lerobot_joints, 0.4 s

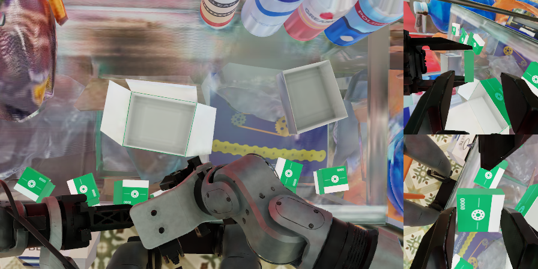R joints -123 -54 93 -13 63 27 57, 220 10 99, -21 43 -88, 91 41 -2, 37. L joints -33 62 -6 -18 -12 -45 -73, 202 63 114, 3 -86 -52, -18 50 -84, 45. Camera 301 3 699, 1 -5 -100, 3 -100 5
{"right_j1.pos": -122.7, "right_j2.pos": -54.4, "right_j3.pos": 93.4, "right_j4.pos": -12.6, "right_j5.pos": 62.6, "right_j6.pos": 27.2, "right_j7.pos": 56.6, "right_grip.pos": 45, "left_j1.pos": -32.7, "left_j2.pos": 62.3, "left_j3.pos": -5.8, "left_j4.pos": -18.2, "left_j5.pos": -12.5, "left_j6.pos": -44.9, "left_j7.pos": -72.5, "left_grip.pos": 55}

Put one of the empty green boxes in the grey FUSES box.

{"right_j1.pos": -123.2, "right_j2.pos": -38.6, "right_j3.pos": 95.6, "right_j4.pos": 13.6, "right_j5.pos": 45.5, "right_j6.pos": 10.9, "right_j7.pos": 73.1, "right_grip.pos": 32, "left_j1.pos": -44.6, "left_j2.pos": 76.1, "left_j3.pos": -13.8, "left_j4.pos": -19.4, "left_j5.pos": -16.6, "left_j6.pos": -37.9, "left_j7.pos": -79.3, "left_grip.pos": 68}
